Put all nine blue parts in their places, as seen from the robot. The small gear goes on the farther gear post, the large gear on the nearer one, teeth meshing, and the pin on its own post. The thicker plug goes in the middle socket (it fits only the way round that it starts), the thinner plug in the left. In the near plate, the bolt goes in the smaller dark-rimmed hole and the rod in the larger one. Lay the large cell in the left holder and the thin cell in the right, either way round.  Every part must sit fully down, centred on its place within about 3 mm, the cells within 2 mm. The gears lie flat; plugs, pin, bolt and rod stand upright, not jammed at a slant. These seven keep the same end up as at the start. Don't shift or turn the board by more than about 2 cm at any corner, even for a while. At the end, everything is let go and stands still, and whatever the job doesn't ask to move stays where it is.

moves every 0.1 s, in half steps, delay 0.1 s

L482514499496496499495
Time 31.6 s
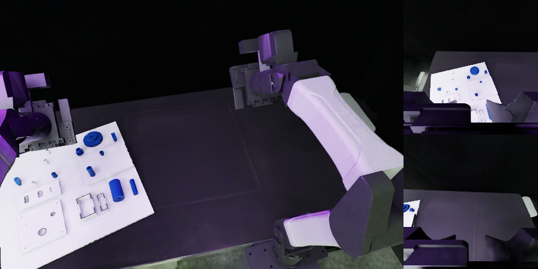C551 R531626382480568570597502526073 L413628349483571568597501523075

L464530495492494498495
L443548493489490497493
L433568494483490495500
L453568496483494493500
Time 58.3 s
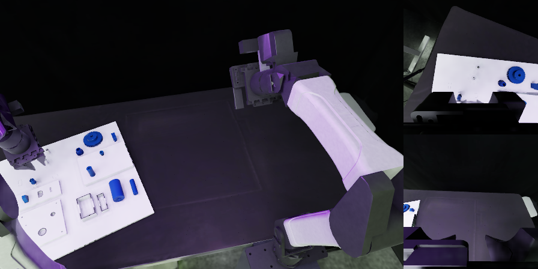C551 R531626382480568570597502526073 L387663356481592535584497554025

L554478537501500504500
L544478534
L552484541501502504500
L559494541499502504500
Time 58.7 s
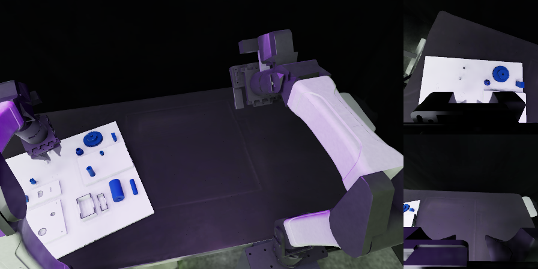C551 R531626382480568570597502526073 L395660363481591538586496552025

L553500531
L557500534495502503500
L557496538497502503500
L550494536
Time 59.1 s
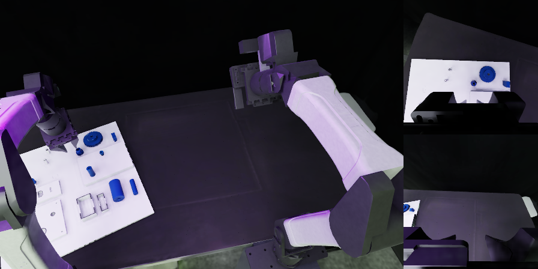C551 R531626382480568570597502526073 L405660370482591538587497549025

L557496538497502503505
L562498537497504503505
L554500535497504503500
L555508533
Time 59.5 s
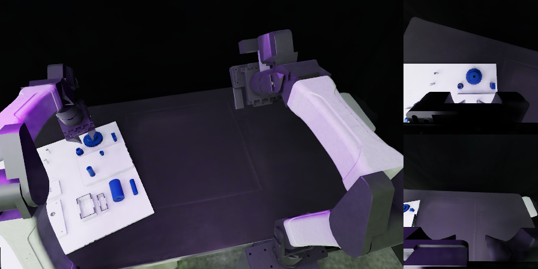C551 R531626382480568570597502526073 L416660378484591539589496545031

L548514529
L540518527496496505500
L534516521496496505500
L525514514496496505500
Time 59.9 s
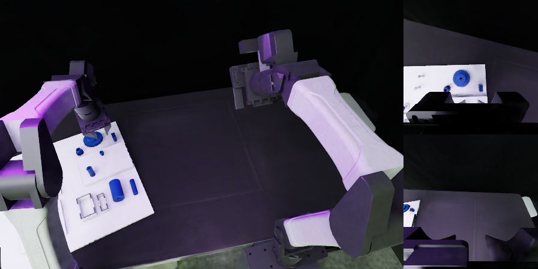C551 R531626382480568570597502526073 L424663383485591538590497544031

L517512512499496504500
L514510510
L512508510
L511508512
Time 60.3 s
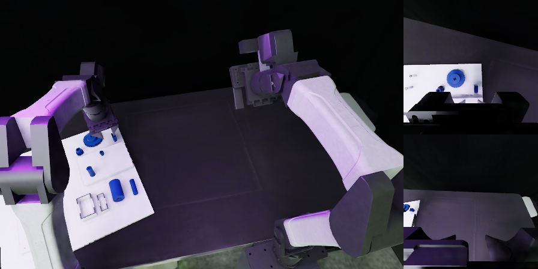C551 R531626382480568570597502526073 L426666384484591537589497545031

L512506514
L512506514
L512504516
L507502512
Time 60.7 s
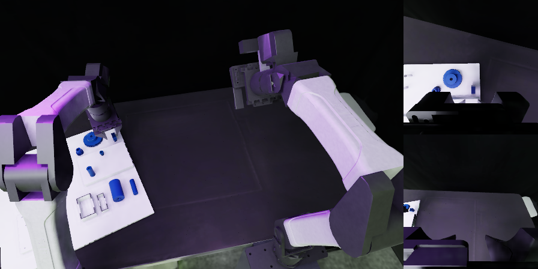C551 R531626382480568570597502526073 L428667385484592537589498545031

L503498509
L500496506
L498496506
L498496506
L498496506
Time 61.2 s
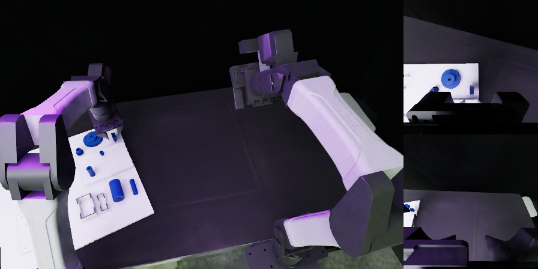C551 R531626382480568570597502526073 L429667386484592537589498545031

L500496506
L500496506
L500496506
L498496506
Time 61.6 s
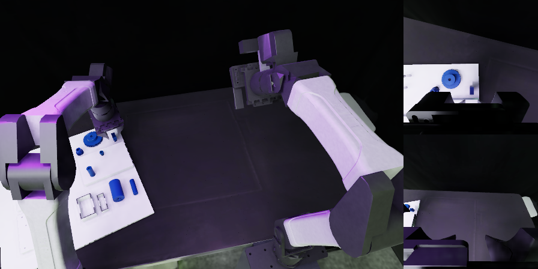C551 R531626382480568570597502526073 L429667386482591537589499545031

hold
hold
hold
hold
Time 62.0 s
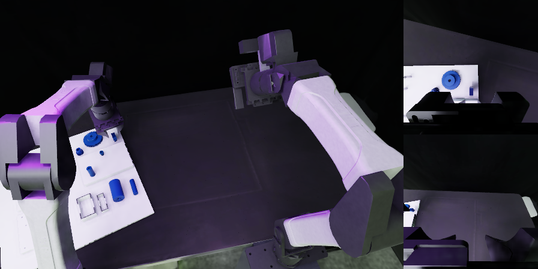C551 R531626382480568570597502526073 L429667387482591538589499545031

hold
L493512508
L489518516
L489518516
L490520512
L489516509
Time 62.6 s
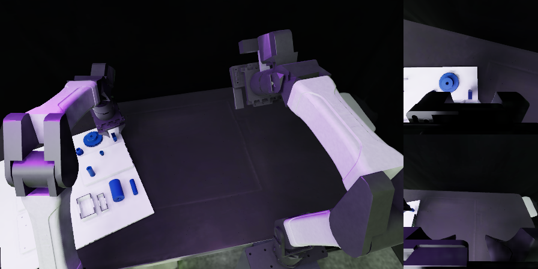C551 R531626382480568570597502526073 L429670389482591537589499545031

L488514511500500500500
L490512512
L491514510
L492516506
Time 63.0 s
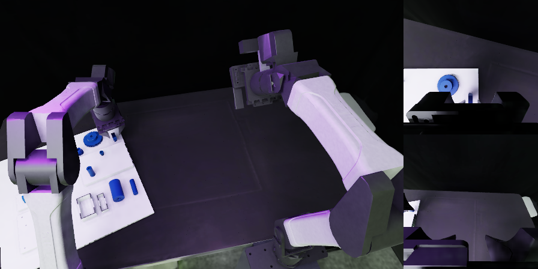C551 R531626382480568570597502526073 L428672390482591537589499546031

L491510503
L491510502
L492508500
L494508500
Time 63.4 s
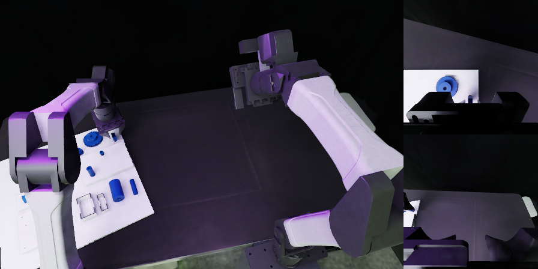C551 R531626382480568570597502526073 L427673391482591538589499546031

L495510496
L495508496
L495506496
L495506496
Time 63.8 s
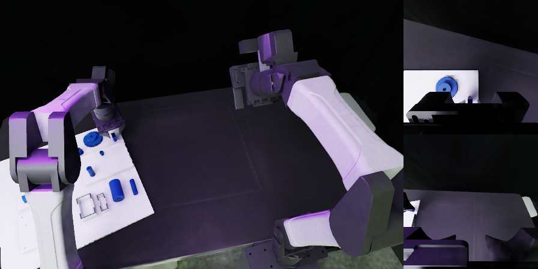C551 R531626382480568570597502526073 L427673391482591538589499546031

L495506496
L497506495
L501504496
L503504497
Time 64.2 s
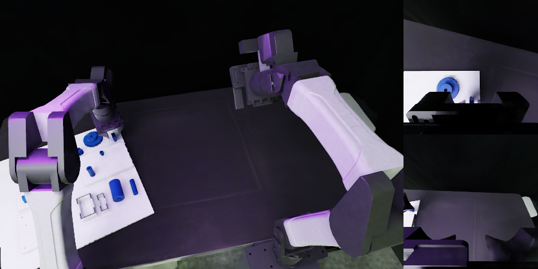C551 R531626382480568570597502526073 L426673391481591538589499546031

L503504497
L503504497
L503504497
L503504497
L501504496
L501504496
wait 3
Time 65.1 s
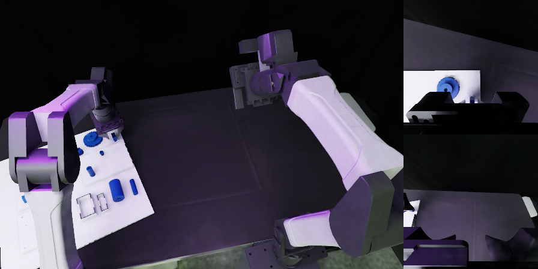C551 R531626382480568570597502526073 L426674391481591537589500546031

hold
L500498500500500500470
L500500500500500500470
L500500500500500500484
L500500500500500500492
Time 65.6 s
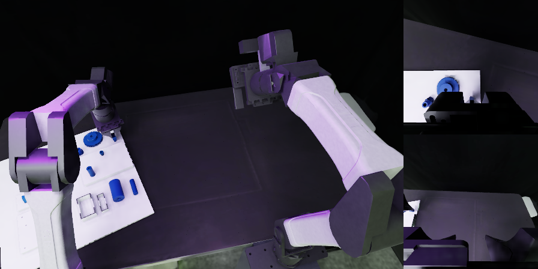C551 R531626382480568570597502526073 L426674391481591537589500545009

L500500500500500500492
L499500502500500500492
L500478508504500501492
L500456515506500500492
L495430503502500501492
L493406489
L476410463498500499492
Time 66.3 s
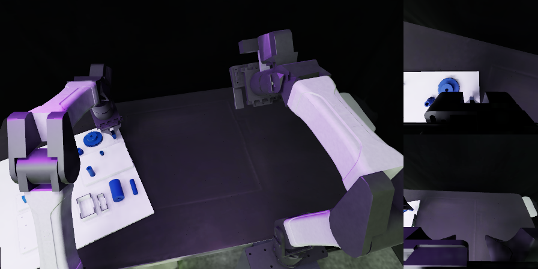C551 R531626382480568571597502526073 L426669392481590539589499545009

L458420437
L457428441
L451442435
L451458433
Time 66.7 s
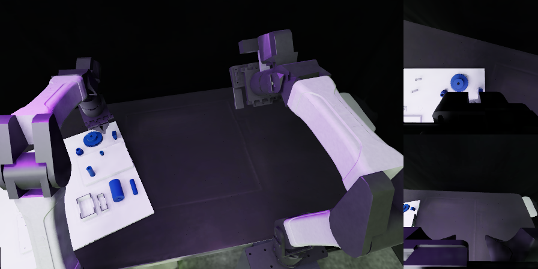C551 R531626382480568571597502526073 L420662385481592536588500547000

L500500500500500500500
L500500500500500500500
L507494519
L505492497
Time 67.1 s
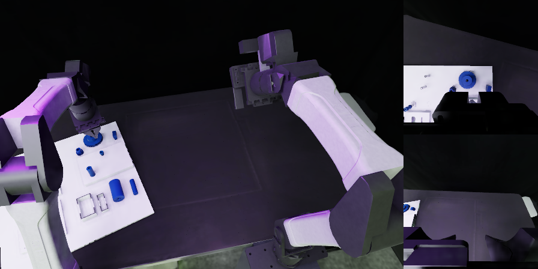C551 R531626382480568570597502526073 L418664382482592534589500546000

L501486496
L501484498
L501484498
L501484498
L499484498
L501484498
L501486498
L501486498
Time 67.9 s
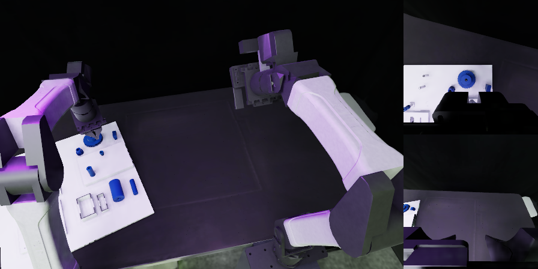C551 R531626382480568571597502526073 L418664381482593533589500546000

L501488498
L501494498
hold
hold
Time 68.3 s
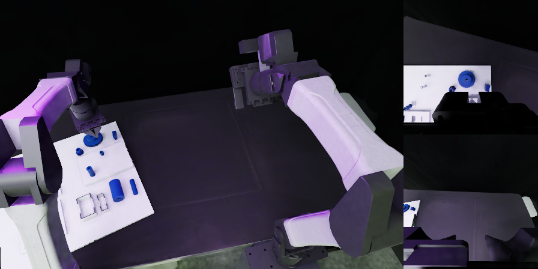C551 R531626382480568571597502526073 L418662381482592535588500547000

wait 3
L517506512502510501515
L532508520502518501515
L540510527504522501514
L541512531506524502512
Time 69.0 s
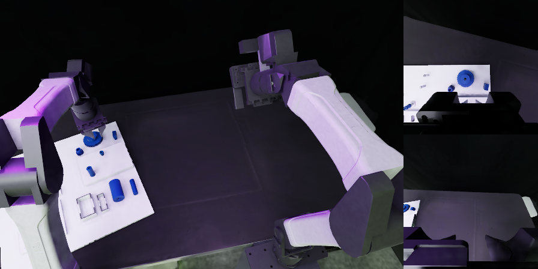C551 R531626382480568571597502526073 L421662381483592535590500543015

L532514533506522502516
L524516532506518502508
L518518530506516502500
L516520530504514501500
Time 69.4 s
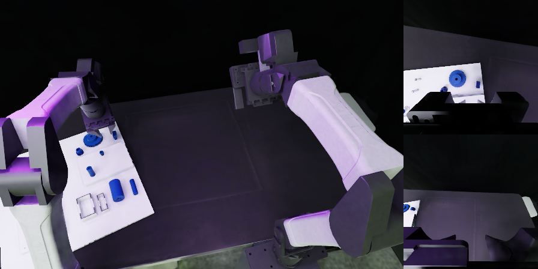C551 R531626382480568571597502526073 L425662383486591538593499536030

L518522530504514501500
L519524529504514501500
L516524530504514501500
L511522526502510501500
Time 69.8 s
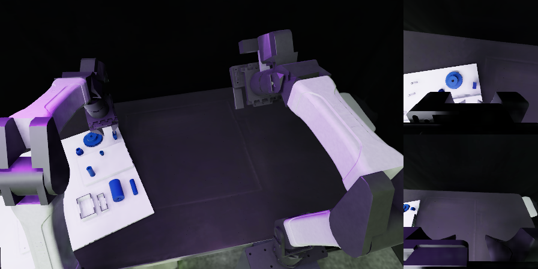C551 R531626382480568571597502526073 L428662385488591540595499531030

L506524523502508501500
L504524520499506502500
L504520522
L504520520
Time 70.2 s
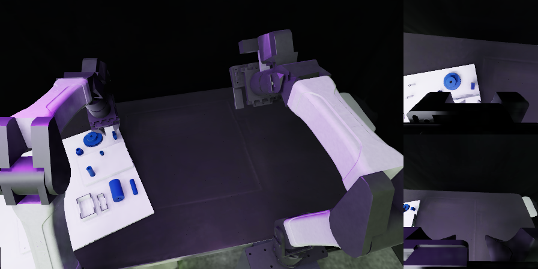C551 R531626382480568571597502526073 L428663385488591540595499530030

L503516518
L500506513
L499494510
L500490508
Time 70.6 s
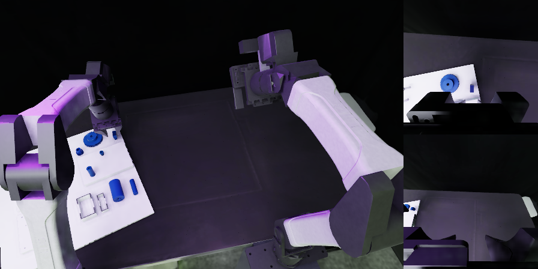C551 R531626382480568571597502526073 L429666387488591540596500528030

L501494504
hold
hold
hold
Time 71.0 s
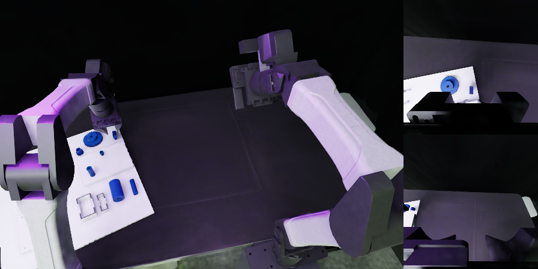C551 R531626382480568571597502526073 L429665388489590541596499528030

L496512507499502498500
L491522516499504498500
L490524518
L492528514
L489526509
L486522511
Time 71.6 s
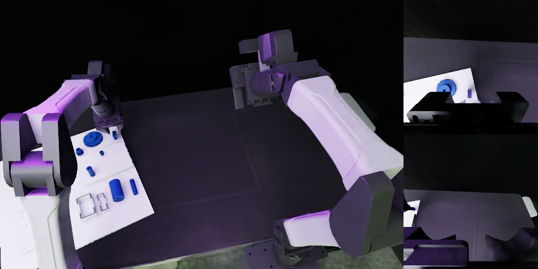C551 R531626382480568571597502526073 L429669390491591541597499525030

L486520511
L486522511
L487522509
L489518507
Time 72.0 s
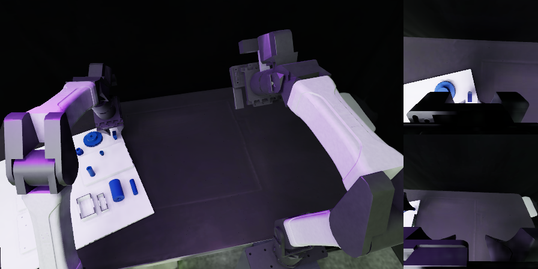C551 R531626382480568571597502526073 L429671391491591541597499525030

L490516505
L489516503
L489514501
L490512499
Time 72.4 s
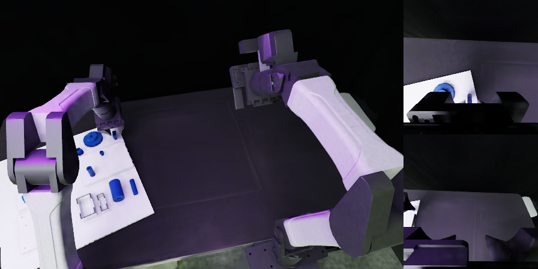C551 R531626382480568571597502526073 L429672392491590542597498525030

L490512499
L490512497
L490510497
L493508496
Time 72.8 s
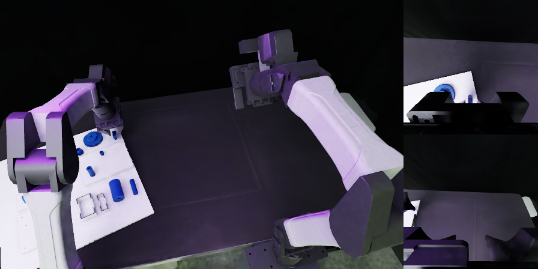C551 R531626382480568571597502526073 L427673392490590541597498526030

L499504498
L501502496
L503502497
L503502497
L503502497
L503502497
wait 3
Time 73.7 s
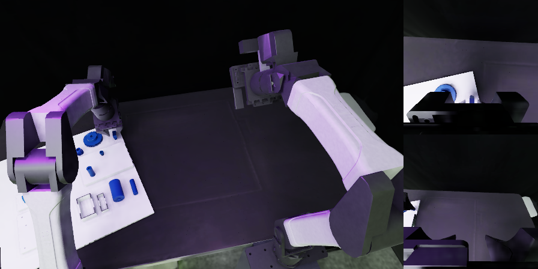C551 R531626382480568571597502526073 L427673392490591541597499526030

hold
hold
hold
L501498498500500500470
L502496494500500500470
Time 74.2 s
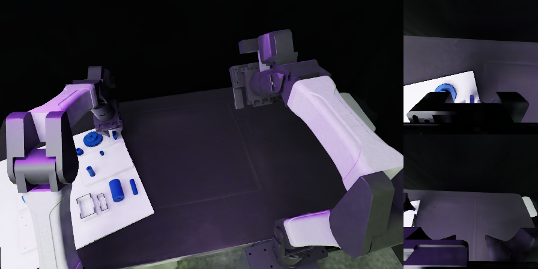C551 R531626382480568571597502526073 L427674392490591541597499526017

L501496496500500500483
L499496496500500500492
L499494496500500500492
L499496496500500500492
L501494496
L499496496
L499496496
L501496496
